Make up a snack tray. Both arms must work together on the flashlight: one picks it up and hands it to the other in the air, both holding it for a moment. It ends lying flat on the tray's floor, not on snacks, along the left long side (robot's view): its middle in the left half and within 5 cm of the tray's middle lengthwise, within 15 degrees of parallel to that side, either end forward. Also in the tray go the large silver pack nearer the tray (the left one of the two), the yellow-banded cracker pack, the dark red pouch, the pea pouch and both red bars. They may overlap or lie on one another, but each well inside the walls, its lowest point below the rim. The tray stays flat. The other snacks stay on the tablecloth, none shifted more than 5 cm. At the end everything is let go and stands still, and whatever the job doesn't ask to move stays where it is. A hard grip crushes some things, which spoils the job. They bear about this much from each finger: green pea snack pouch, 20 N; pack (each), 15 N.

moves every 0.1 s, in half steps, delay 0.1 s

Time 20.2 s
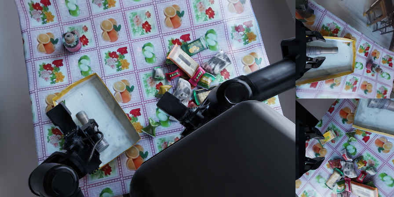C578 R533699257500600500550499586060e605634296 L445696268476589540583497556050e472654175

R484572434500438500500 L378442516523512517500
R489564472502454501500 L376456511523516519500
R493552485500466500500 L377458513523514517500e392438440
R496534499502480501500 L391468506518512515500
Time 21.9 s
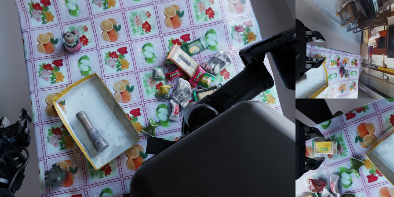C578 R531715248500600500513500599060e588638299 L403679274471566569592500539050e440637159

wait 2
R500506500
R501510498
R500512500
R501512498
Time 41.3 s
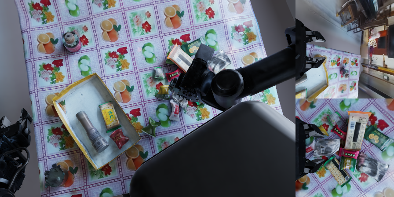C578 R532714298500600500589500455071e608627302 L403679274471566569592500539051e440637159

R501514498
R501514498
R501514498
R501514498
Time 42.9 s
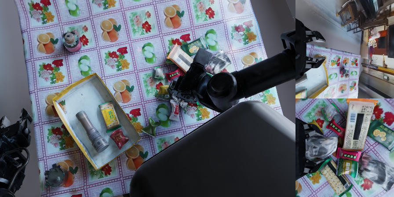C578 R532723298500600500589500454071e606630300 L403679274471566569592500539051e440637159

hold
R501502498498502499495
R501502498498502499495
R498500499500500500495
R499500502500500500495
R499500502500500500495
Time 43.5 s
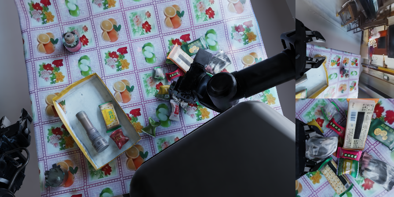C578 R532723298500600500588500453066e606630300 L403679274471566569592500539051e440637159

R500500500500500500495
R500500500500500500495
R500500500500500500495
R500500500500500500507
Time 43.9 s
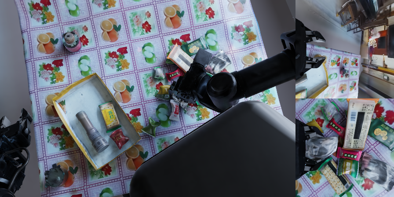C578 R532723298500600500588500453064e606630300 L403679274471566569592500539051e440637159

hold
hold
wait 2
R500492500
R500484500
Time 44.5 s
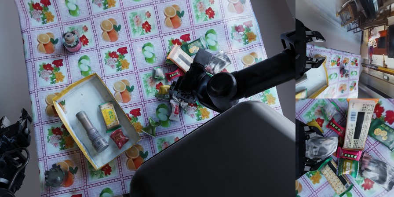C578 R532723298500600499588499453064e606629300 L403679274471566569592500539051e440637159

R495460502
R490442505499502504500
R456426503496504509500
R432422500496504511500
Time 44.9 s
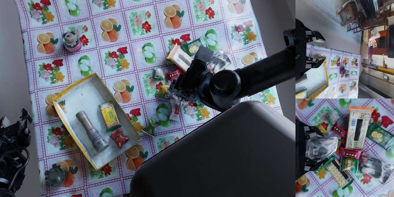C578 R530713297499600497588499452064e605628302 L403679274471566569592500539051e440637159

R394432496492506516500
R375444495489508517500
R365458496488508519500
R363466495488508521500
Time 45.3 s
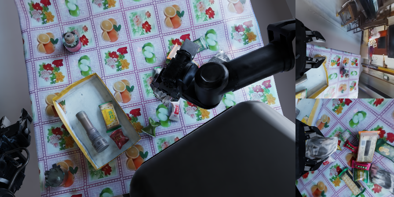C578 R507702296488599490585505447064e595631303 L403679274471566569592500539051e440637159

R363478495488510521500
R361484494488510521500
R362492491486510520500
R362498491486508520500
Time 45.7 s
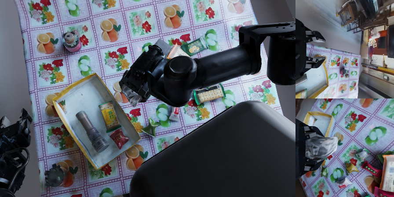C578 R480700294473595482580511441064e577637300 L403679274471566569592500539051e440637159

R364508491487508517500
R366516492488508515500e396518454
R391532493491506512500e412512456
R418548490493506508500
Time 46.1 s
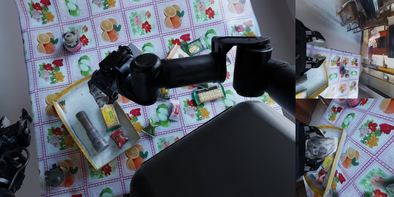C578 R455703293462589477575516436064e560640294 L403679274471566569592500539051e440637159

R460554493495504502500
R485546499
R499536502
R501528498
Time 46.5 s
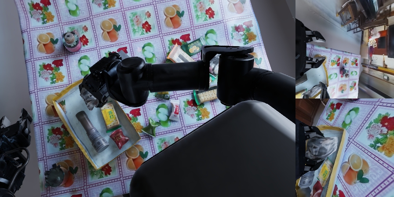C578 R450713293460589476574515434064e552640289 L403679274471566569592500539051e440637159

R500514496
R501508496
R500504496
R500502496
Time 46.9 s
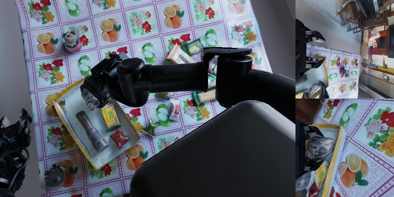C578 R450715293460589476574515434064e551640288 L403679274471566569592500539051e440637159

hold
hold
hold
R501500498499498502514
R501500498499498502509
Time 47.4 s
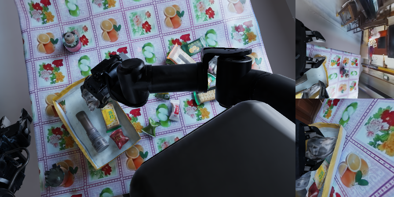C578 R449715292460588475574515435066e551640288 L403679274471566569592500539051e440637159

R501502503500500500506
hold
hold
hold
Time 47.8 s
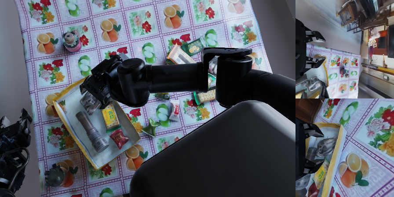C578 R450715292460588475574515435073e551640289 L403679274471566569592500539051e440637159

R503484503
R507468505
R531452514504490500500
R556444521509480499500
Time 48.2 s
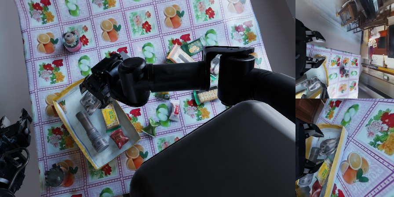C578 R452710292461588474576515437073e556640292 L403679274471566569592500539051e440637159

R594452534516466497500
R619462537519454494500
R636478543522446493500
R633482544524440494500
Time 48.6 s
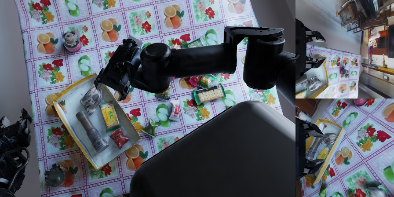C578 R473701297472592473592518466073e572635302 L403679274471566569592500539051e440637159

R636490543524438492500
R631494543525436490500e575454533
R630500541525436490500e567456526
R624504539524438492500
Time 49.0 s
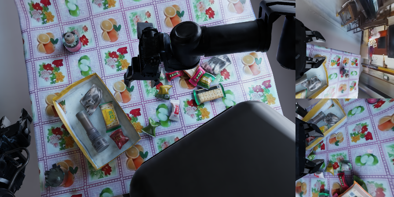C578 R500700304488597480598515515073e588626310 L403679274471566569592500539051e440637159

R629510538524436492500
R631512539523438491500
R631520539523442491500
R631528539522444493500
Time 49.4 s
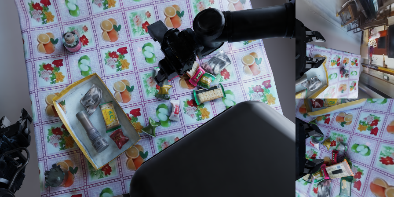C578 R526704311499600494581504559073e600618312 L403679274471566569592500539051e440637159

R615538531515454493500
R598544524511466493500e541496483
R562546513508476495500e521510484
R538548502503486497500
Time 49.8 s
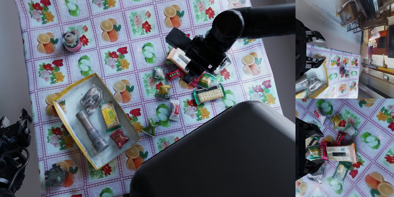C578 R544712317503600504562495579073e607615311 L403679274471566569592500539051e440637159

R515534499501492498500
R509520499
R503510499
R503504499
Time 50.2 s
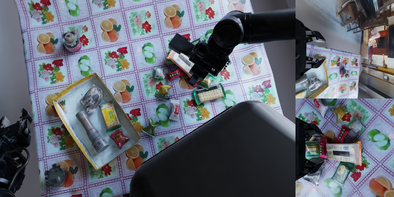C578 R546717317503600505559494581073e607616310 L403679274471566569592500539051e440637159

hold
hold
R502506501500500500511
R502512501500500500511
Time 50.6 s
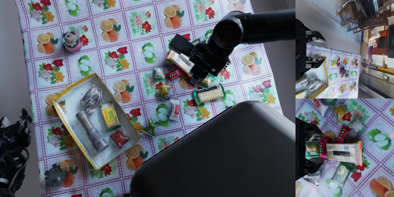C578 R546717317503600505559494581075e607616310 L403679274471566569592500539051e440637159

R502514501500500500508
R503514499
R502512501
R502514501
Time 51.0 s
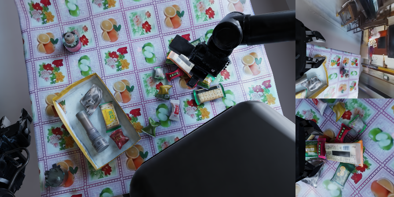C578 R547719317503600505559494581083e607617309 L403679274471566569592500539051e440637159

R500514500
R503514499
R503512499
R502512501
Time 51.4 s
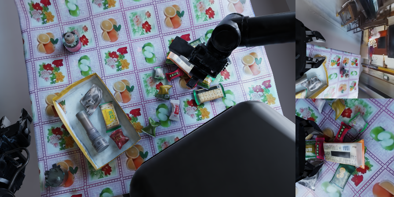C578 R547722317503600505559494581083e606618309 L403679274471566569592500539051e440637159

R500510500
R500506500
hold
hold
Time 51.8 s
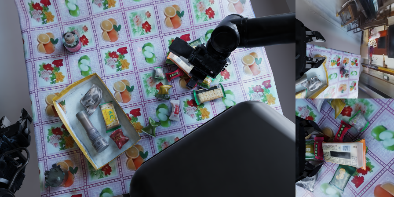C578 R547723317503600505559494581083e606619309 L403679274471566569592500539051e440637159

hold
R500502500501500498495
R500502500500500500495
R501500498500500500495
R502500501500500500495
R500500500500500500495
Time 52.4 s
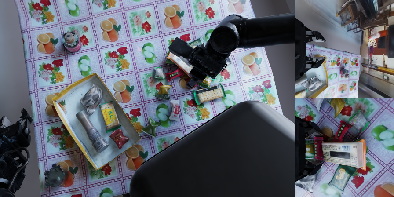C578 R547723317503600505559494581077e605619309 L403679274471566569592500539051e440637159

R502498501500500500495
R502498501500500500495
R500500500500500500495
R498500499500500500495
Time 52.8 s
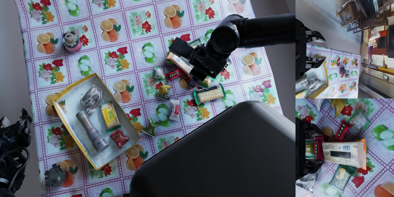C578 R547723317504600505559494581072e606619309 L403679274471566569592500539051e440637159

R498500499500500500495
R500500500500500500495
R500500500500500500507
hold
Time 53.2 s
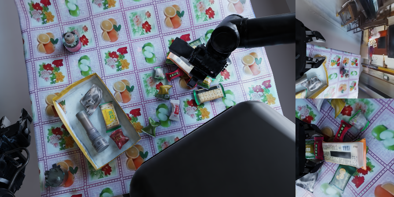C578 R547723317504600505559494581072e606619309 L403679274471566569592500539051e440637159

hold
hold
R498492499
R498484499
R489462496
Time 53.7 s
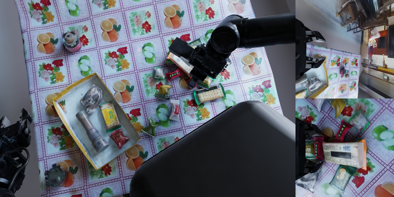C578 R547722316504600504559494581072e606618309 L403679274471566569592500539051e440637159

R479444492
R450434479500500504500
R429432467
R401440452500500506500
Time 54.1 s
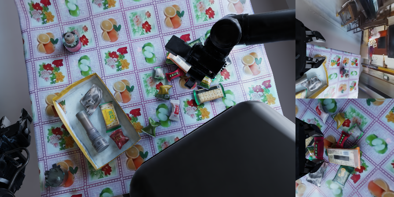C578 R540710312504600504560494580072e604618310 L403679274471566569592500539051e440637159

R383450443497500507500
R377464434497500507500e424544497
R377472436497502507500e415544493
R378486428495502507500
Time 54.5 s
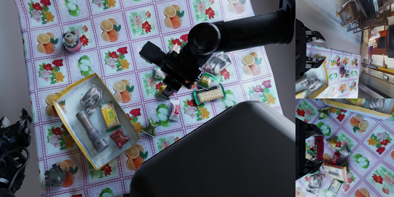C578 R517702300500600503561498579072e590623310 L403679274471566569592500539051e440637159

R379492430496502505500
R377500430495502507500
R376506432495502507500
R380516433e386512474
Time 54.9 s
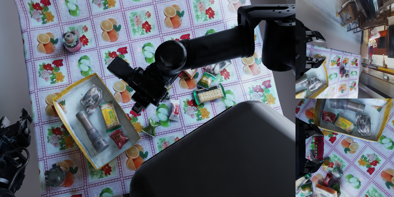C578 R493702286496600500563502578072e571630306 L403679274471566569592500539051e440637159

R379522435499500504500e382504466
R400530449
R418538456499500504500
R445542471
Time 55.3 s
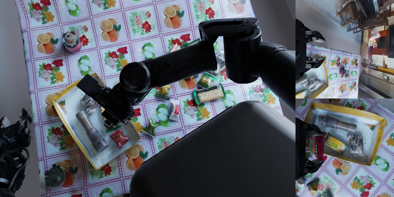C578 R472709275494600498563505577072e552632300 L403679274471566569592500539051e440637159

R467542481
R486534491
R496526494
R499516497
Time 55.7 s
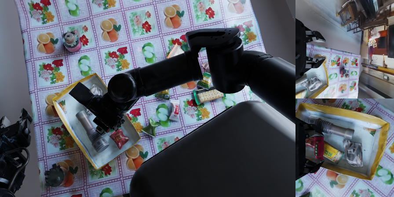C578 R468715273493600498563505577072e545632295 L403679274471566569592500539051e440637159

R501510498
R501504498
hold
hold
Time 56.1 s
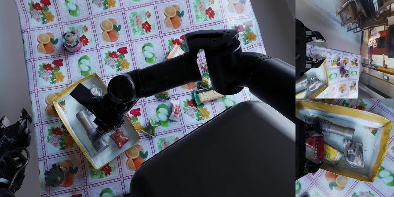C578 R468716273494600498563505577072e545633294 L403679274471566569592500539051e440637159

hold
R500500500500500500514
R500500500500500500510
R500500500500500500506
hold
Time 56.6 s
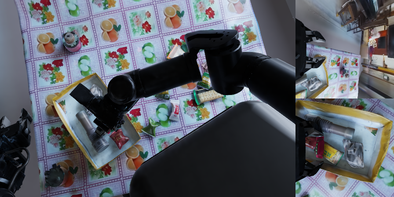C578 R468716273494600498563505577081e545633294 L403679274471566569592500539051e440637159

hold
hold
R500486500
R500470500
R519450512500510500500
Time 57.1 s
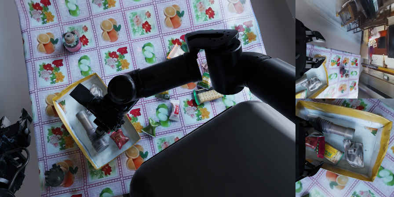C578 R468714272494600498563505577081e548633296 L403679274471566569592500539051e440637159

R539436526501520498500
R577446544498532493500
R602458554499542491500e611496544
R618476562500552489500e624492541
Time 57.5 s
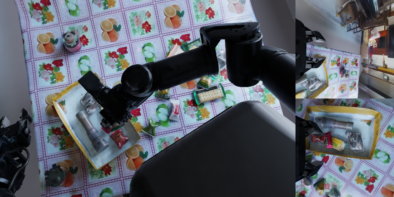C578 R481703280498600500579502561081e562633301 L403679274471566569592500539051e440637159

R622482561501554487500
R625490560499558487500
R624494558499560487500
R624500558499564485500e605468512
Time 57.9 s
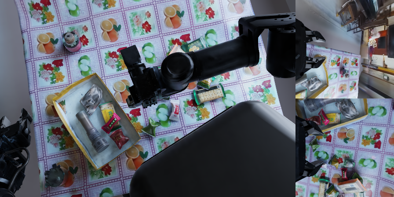C578 R505700293507600499597493524081e585631305 L403679274471566569592500539051e440637159

R623504560499564485500
R625508560499560485500
R624512558499560485500
R623520553499556487500
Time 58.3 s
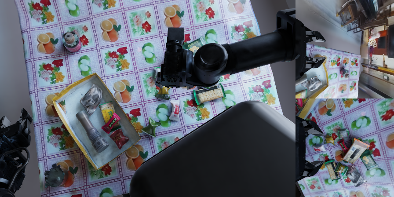C578 R529701305516599493597483480081e603625305 L403679274471566569592500539051e440637159

R624528551501554487500e570456495
R611536544501544487500e555460497
R596538541502532490500
R565540525500522494500
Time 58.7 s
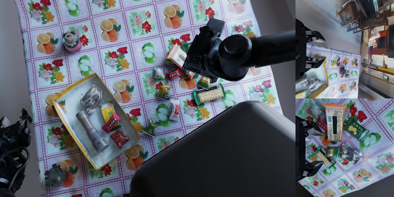C578 R550708314519597488585477452081e614619304 L403679274471566569592500539051e440637159

R547540511500516494500
R521528501499508497500
R510518497
R501508496
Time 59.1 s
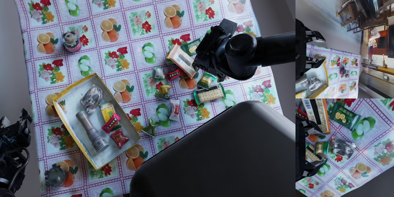C578 R556714316521597487581475446081e616619302 L403679274471566569592500539051e440637159

R501504496e497494507
Re497494507
R500498504
R500498504
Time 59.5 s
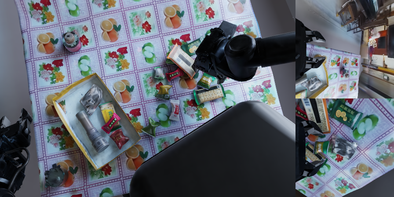C578 R556715315521597486581475446081e616619303 L403679274471566569592500539051e440637159

hold
hold
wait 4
R500502500500496500477
R502506501500490500477
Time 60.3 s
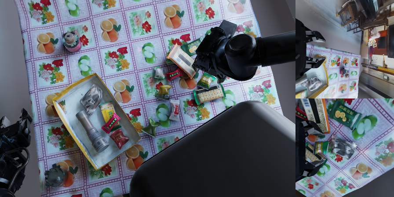C578 R556715315521597486581475447075e616618303 L403679274471566569592500539051e440637159

R504510501500492500483
R504512501500498500495
R503514499
R502514494
